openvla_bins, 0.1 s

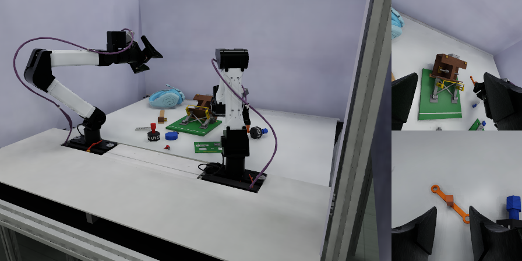R 223 -45 1420, 75 3 67, 64 27 -72, 46. L -191 -310 1395, 58 -25 78, 66 -41 -63, 96. Camera 513, 0 -93 -36

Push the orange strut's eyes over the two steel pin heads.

130 131 132 128 127 128 121 128 128 128 128 128 128 255
